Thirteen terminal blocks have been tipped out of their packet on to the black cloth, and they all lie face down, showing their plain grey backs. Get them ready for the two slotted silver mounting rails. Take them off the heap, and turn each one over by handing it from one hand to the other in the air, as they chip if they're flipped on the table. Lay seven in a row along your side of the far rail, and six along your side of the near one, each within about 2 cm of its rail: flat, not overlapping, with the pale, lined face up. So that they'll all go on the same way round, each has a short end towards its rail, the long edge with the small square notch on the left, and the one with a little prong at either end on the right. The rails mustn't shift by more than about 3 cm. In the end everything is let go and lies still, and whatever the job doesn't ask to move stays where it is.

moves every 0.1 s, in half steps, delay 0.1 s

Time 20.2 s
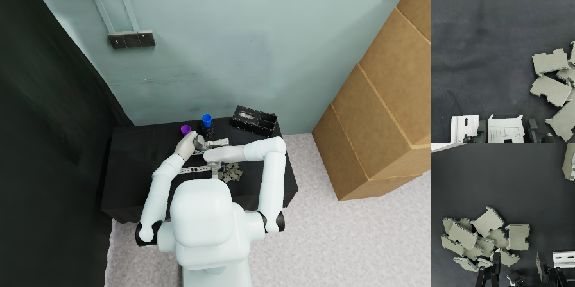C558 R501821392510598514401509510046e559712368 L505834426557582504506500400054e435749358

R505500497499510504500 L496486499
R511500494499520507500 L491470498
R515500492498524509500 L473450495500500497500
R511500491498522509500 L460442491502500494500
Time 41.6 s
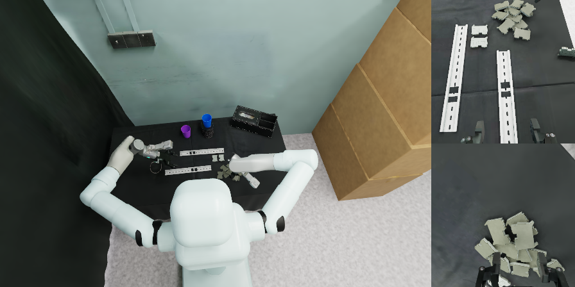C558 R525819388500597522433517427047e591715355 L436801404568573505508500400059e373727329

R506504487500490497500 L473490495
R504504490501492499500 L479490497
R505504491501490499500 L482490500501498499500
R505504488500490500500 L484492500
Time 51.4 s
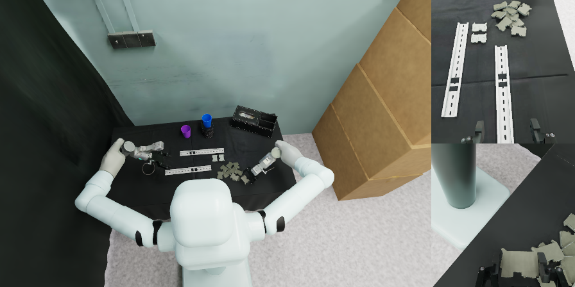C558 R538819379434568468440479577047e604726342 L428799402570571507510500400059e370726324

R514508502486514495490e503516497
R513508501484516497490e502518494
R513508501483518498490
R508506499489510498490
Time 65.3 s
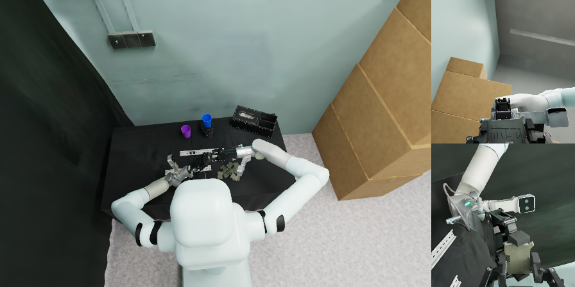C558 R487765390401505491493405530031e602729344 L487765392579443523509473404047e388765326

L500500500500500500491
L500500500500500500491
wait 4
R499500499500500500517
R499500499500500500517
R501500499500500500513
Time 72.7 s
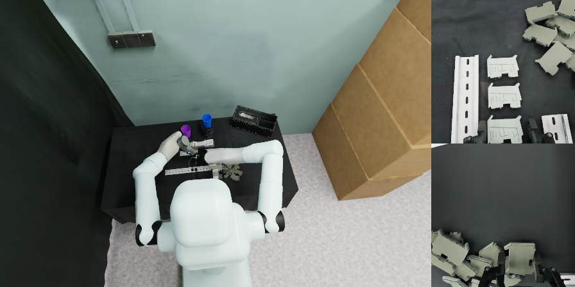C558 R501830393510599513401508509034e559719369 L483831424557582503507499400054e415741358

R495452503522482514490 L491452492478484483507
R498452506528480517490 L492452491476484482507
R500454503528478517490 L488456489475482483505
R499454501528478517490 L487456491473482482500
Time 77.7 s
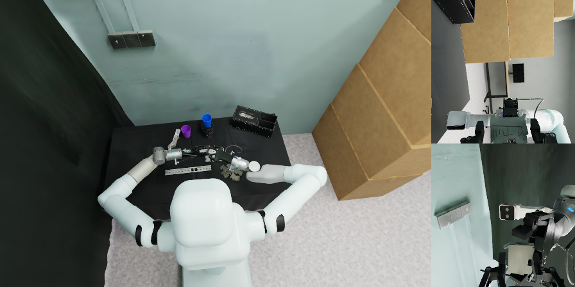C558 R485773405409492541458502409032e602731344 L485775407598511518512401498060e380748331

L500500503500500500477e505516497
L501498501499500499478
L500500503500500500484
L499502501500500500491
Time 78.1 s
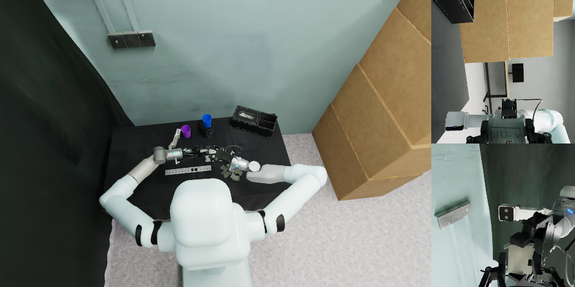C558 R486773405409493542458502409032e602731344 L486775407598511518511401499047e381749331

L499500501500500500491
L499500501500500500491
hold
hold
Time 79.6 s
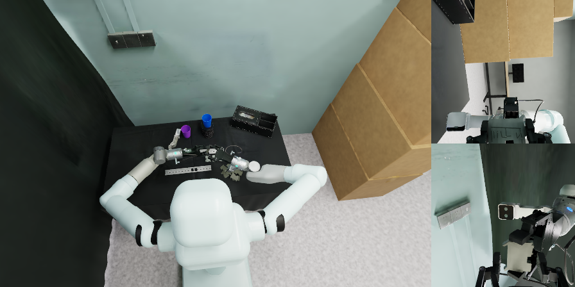C558 R486773404409494542458502409046e603731343 L485775407598511517512401497047e381749331

R544518480490506475500 L468516525522514514490
R550524477490506472500 L469524526528518517490
R551532476488508471500 L472532526528518517490
R547530477488508471500 L476534527528518517490
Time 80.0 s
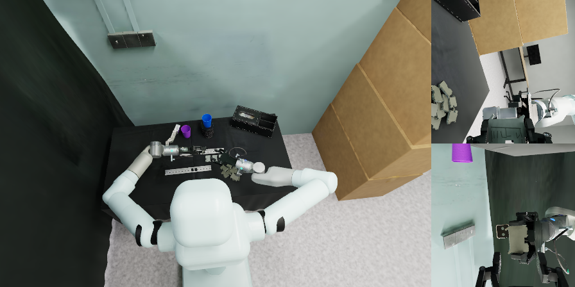C558 R494779400412515545455503411046e609727334 L479780410598520508521405478047e384748336

R545534479488506471500 L480540522527518518490
R545534479488506471500 L483540522528518520490
R544538477488506471500 L484542521528518520490e531472538
R541538478488506471500 L486542519528520520490
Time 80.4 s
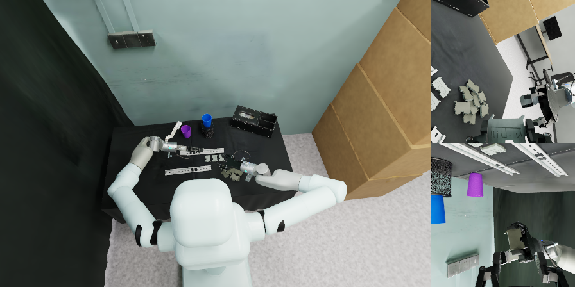C558 R503788395420538546452505412046e614724325 L475789414595532500529415456047e390746342

R541542480488508471500 L486546519527520521490
R538542481488508471500e507508477 L487546521528520520490
R537544479488506471500e505508486 L488546519528520520490
R537546479487506472500 L488546516528518520490
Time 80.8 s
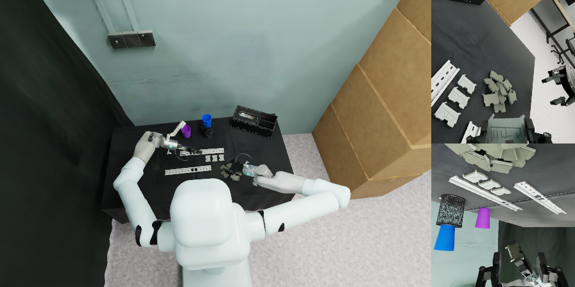C558 R512797391433559545449508414046e616724320 L472798417589545494531430436047e396742349

R534546479485506471500 L491546516528518520490
R530540484487506470500 L491548513527520518490
R522534487488504471500 L494544513527520518490
R519532487488504471500 L494544513528520520490
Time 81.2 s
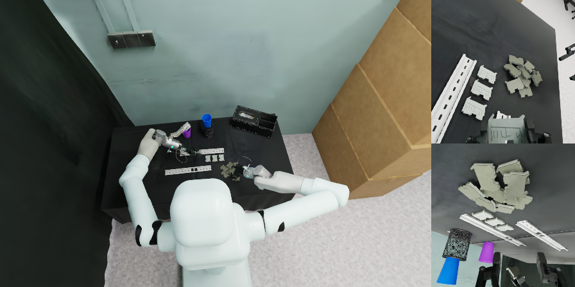C558 R519807387450576541447511416046e615724323 L469808420581558493529449419047e402742352

R516530490488504471500 L495538512528520520490
R514528491488504471500 L496536510528520520490
R512526495488506471500 L498530509528520520490
R510524495490504472500 L502526504525518517490
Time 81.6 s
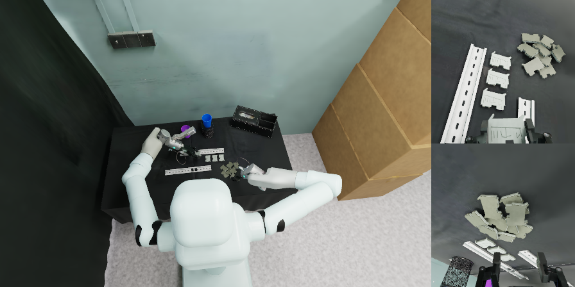C558 R524813385470588536446515417046e610723332 L468816422571570495523471407047e405741354

R504514498493502483500 L503514503516512512490
R501512499492502485500 L501512501515512510490
R506514500492504482500 L499512504518512510490
R501514501493502481500 L500514503516512512490
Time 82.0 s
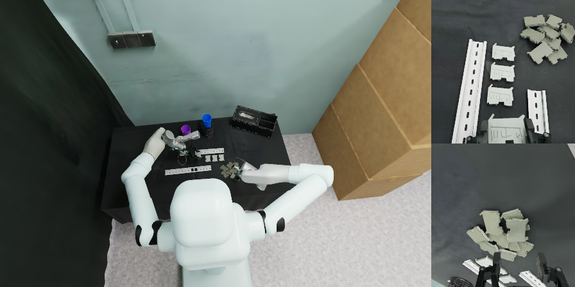C558 R525817384484594531446518418046e605722341 L468820423564577499515486402047e404739354

R501510499495502488500 L499508501509508508490
R500510500495502488500 L503506500510508506490
R504514501492504485500 L501512501513510509490
R500514503493502486500 L503512500512510508490
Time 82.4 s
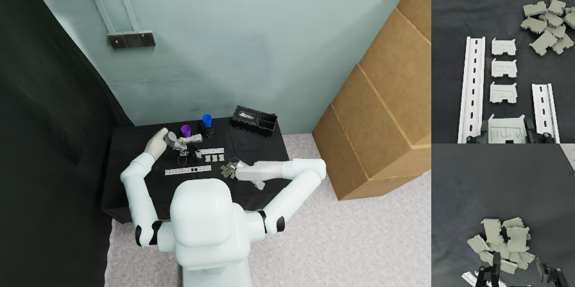C558 R526818384493596527446520418046e600722347 L468822424560580502510494401047e404739354

R500508503498500493500e474480523 L501506501507504504490
R499502501e485482511
R501498501
hold
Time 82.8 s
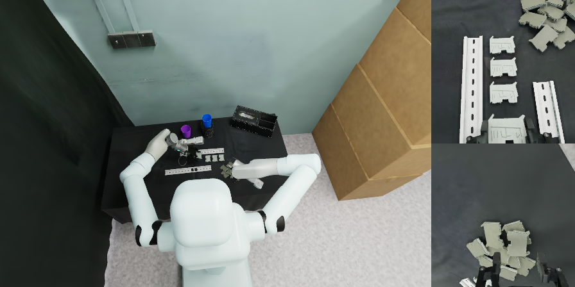C558 R526820385499597525447521418046e594720352 L469823424558582504507500400047e403738354

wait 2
R500518503 L504510501
R498534506499500499500 L510522501
R499546504 L515538498500498500490
R498546506496500499500 L515546498
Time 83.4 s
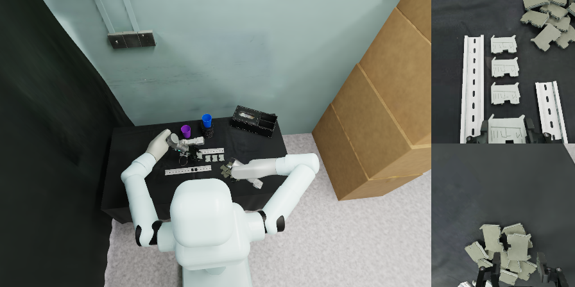C558 R526824386499597525447521418046e593721353 L470826424557582505507501400047e405739354

R500538503e481506515 L510540495
R500528503e484502512 L504530498
R502520504 L500520500
R502516504 L500516497
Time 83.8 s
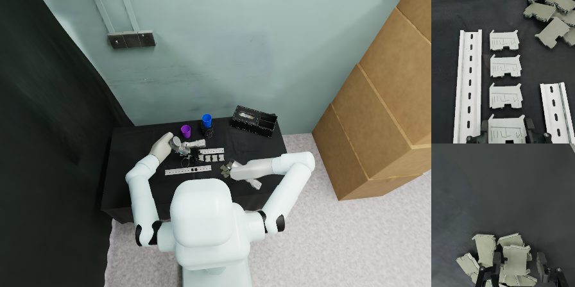C558 R525830386500597523447520418046e590722356 L471832424557582505508501400047e408743355

R501512501 L500512497
R500506500 L501508499
R500504500500500500477 L501504499497500500514
R501502499500500500477 L501504499497500500507
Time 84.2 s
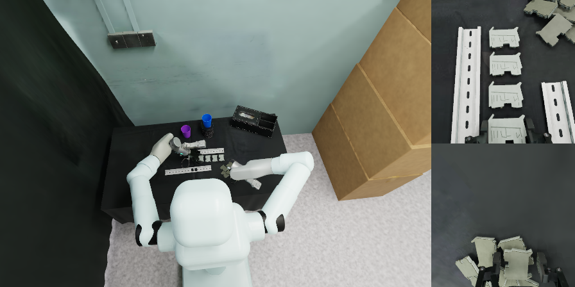C558 R525832387500597524447520418043e589723356 L471834424557582505508500400047e409744355

R501502499500500500484 L501502499500500500505
R501502499500500500490
R501502499500500500490
R501502499500500500490
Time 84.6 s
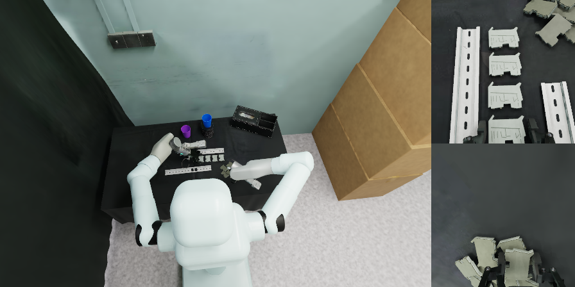C558 R525832387500597524447520418034e589723356 L471834424557582504508500400054e409744355

R500486497 L500486497
R498470496 L500470494
R493454499493504507490 L500454494499498489500
R489446504488508516490 L501448493500496479500
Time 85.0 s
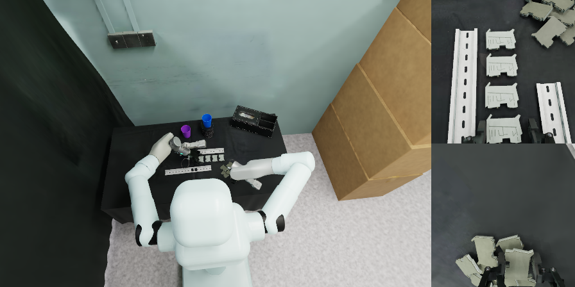C558 R526829386499598522447518417034e591722355 L472831423558581504508499400054e406743354

R488444508483514522490 L499452486498496472506
R486444507480516525490 L500454482498496469506
R486444509480518525490 L497460476498494469505
R486446509480518525490e519472479 L498458475498494469500
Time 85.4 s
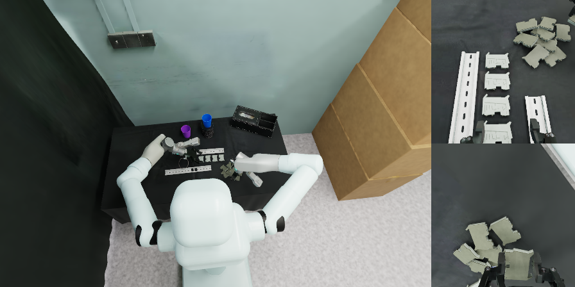C558 R523819384486599508438497421034e596718350 L472821420573569505510496401059e398743350

R482446511479518527490e513472482 L498460475498494469500
R487446512480518525490 L498460475498496469500
R485448511480518525490 L498460472498496469500
R481448510479518527490 L500460473498494469500
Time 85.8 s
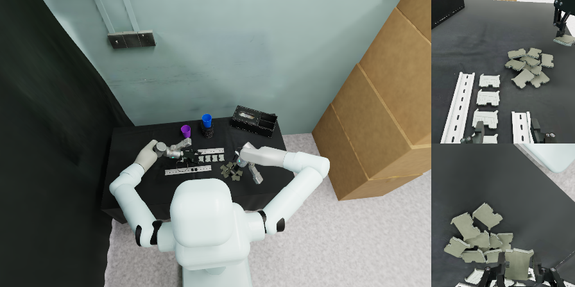C558 R519810384468594495432473432034e599715347 L472813415586551507512492401060e391745343

R479450508477516525490 L501462472498494469500
R479450508477516525490e501484496 L500462470497496470500
R478452510479518527490e500484497 L500462470497496470500
R482452511479518524490 L500462470500494470500e481528462
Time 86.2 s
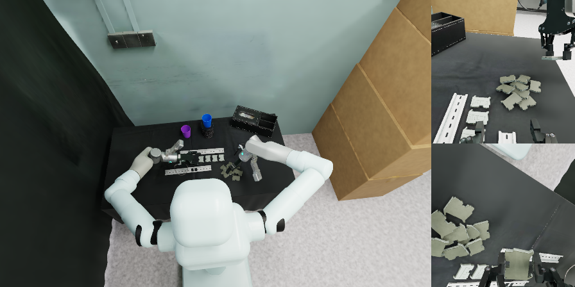C558 R514800385449584484432449447034e601714345 L472804409595531509514488402060e385749337

R479452508479516524490 L501464469498496469500e483528461
R478454507477516525490 L501462469497496468500
R476454506477516525490 L502464470498494469500
R476456506477518525490e500496500 L502464470498494472500
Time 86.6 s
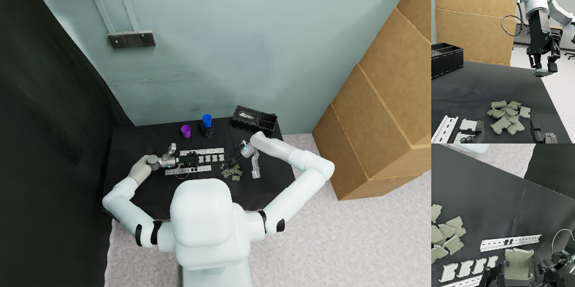C558 R510790385433571478438430465034e601714344 L472797404599509513514483402060e383753330

R473454506477516525490e499494501 L502464467497496470500
R475458507477516525490 L504460469498496469500
R472456507477516525490 L504464469498496469500
R473460503477516525490 L505462470498496469500
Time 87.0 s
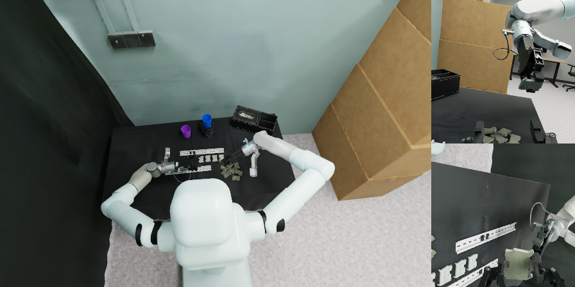C558 R504781386418552476450415485034e601714344 L473789398598488516513479403060e381757325

R473460503477516525490 L505462470497496470500
R472462505477516525490 L508462470497496470500
R470464503477516525490 L510462471498496469500
R467464501475516526490 L511462472498496469500
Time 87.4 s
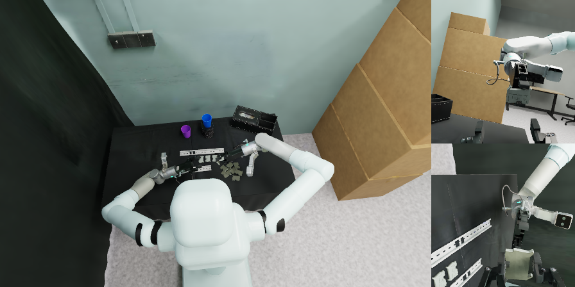C558 R499774387409535479464407502034e601716344 L474782393594470519512475404060e381761321

R464466498475516526490 L516460476498496469500
R462468498477514525490 L517458478498496469500
R471482496484510518490 L516470485499498477500
R480492496489506512490e500520503 L514482493499498483500
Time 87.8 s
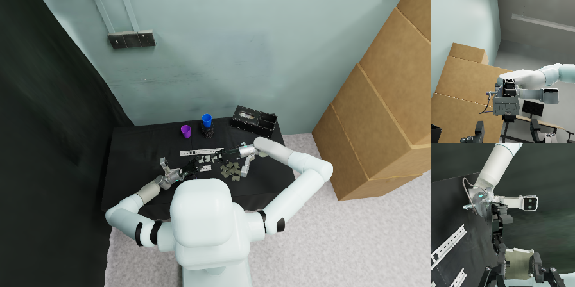C558 R492766388402513487484404522034e601718345 L477774388583450523509471405060e384766318

R483494498492504509490e501518501 L511484499499498486500
R484494500492504509490 L511486499499498489500
R486494498493504507490 L507488501499498492500
R491494498 L504492501e509514492
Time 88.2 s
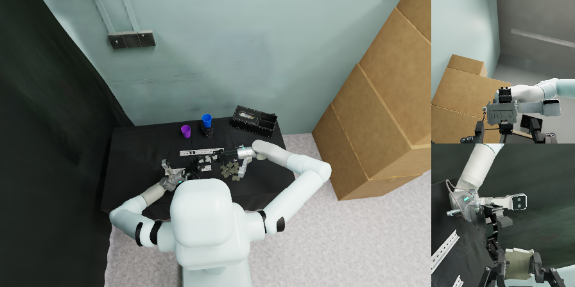C558 R489765388401506490491405529034e601721345 L479771388578443524508470405060e386769317

R496494499 L501496499e507510493
R497494500
R497494500
R497496500 L499496501
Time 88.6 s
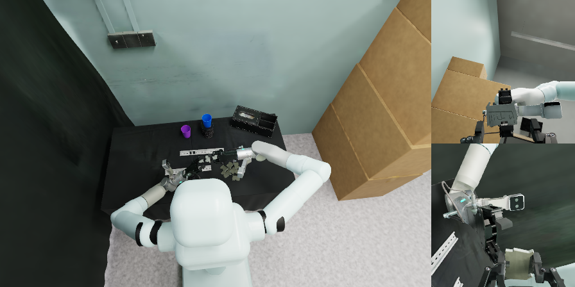C558 R488765387401505491492405530034e601721345 L479771388578442525507470405060e387771316

hold
hold
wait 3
L506496505497500500500
L513494509493502502500
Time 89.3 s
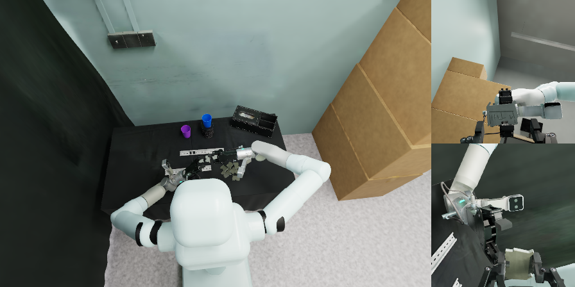C558 R488765387401505490493405530034e601721345 L479770388577442525508469405060e387770316

L520488510493504502500
L522488509
L520488507497502500500
L516492503
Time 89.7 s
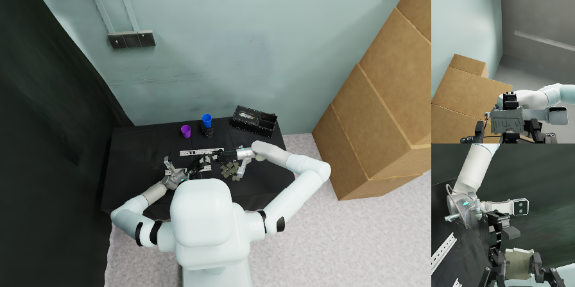C558 R488765387401505490493405530034e601721345 L482768391578444527507465406060e387770318

L514490502
L519490503
L517490502
L514492502
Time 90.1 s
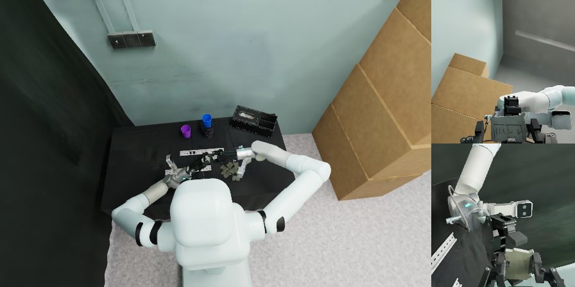C558 R488765387401505490493405530034e601721345 L485766392578444527507465407060e388770319

L508496499
L507498498
L504500498499500501477
L503500500499500501477
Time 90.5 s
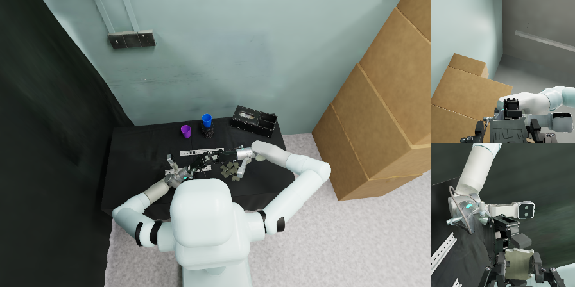C558 R488765387401505491493405530034e601721345 L486765392578444527507465407057e388770320

L501500499500502500484
L500502500500500500491
L500502500500500500491
L500500500500500500491
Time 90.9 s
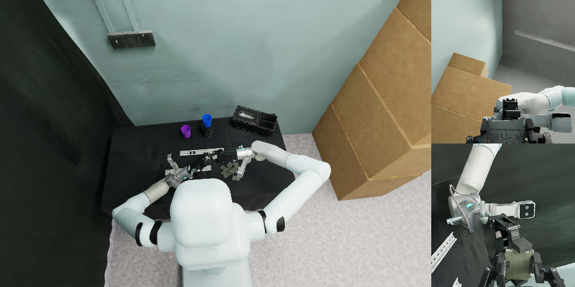C558 R488765388401505491493405530034e601721346 L487765392578444527506465407047e388770320

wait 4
R501500499500498500514
R500498500500500500514
R499500501501500499511
hold
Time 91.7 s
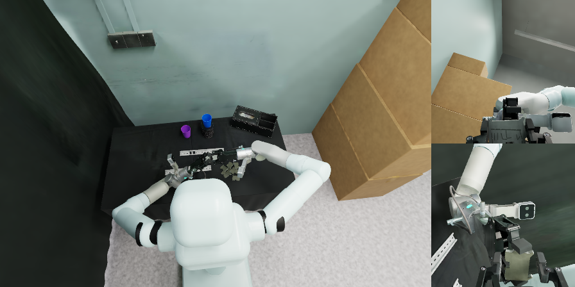C558 R488765387401505490493405530045e601721346 L487765392579444526506465407047e388769320

hold
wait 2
R517506502507494495500 L487508502501502511490
R531510504515488489500 L472514505501504523490
R548518513522486484500 L457526515505504531490
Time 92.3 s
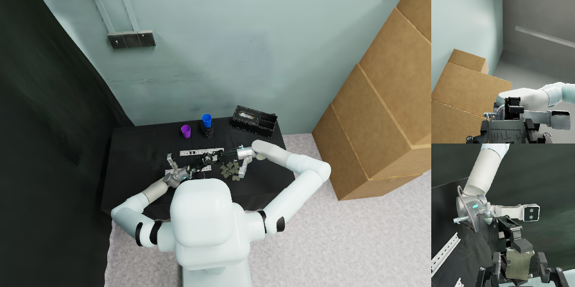C558 R490766387401508486488404526046e601721346 L485767392582448526507465407047e387768320

R556530515527482481500 L453538526505506534490
R559540518526482483500 L455548533505506534490
R555544519523484483500 L458550535506506532490
R536534513515490489500 L472536526504504522490
